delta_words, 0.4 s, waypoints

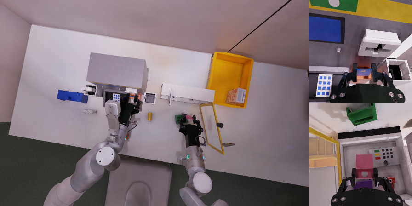R 141 676 -32, 3 64 77, -98 -12 14, 33. L -95 675 55, 21 50 84, 97 -18 -14, 27. Camera 812, 0 100 5, 100 0 0

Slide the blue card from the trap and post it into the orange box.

R right 10 down 8 away 29 tipright 7 close 10 L right 0 tipaway 0 close 10
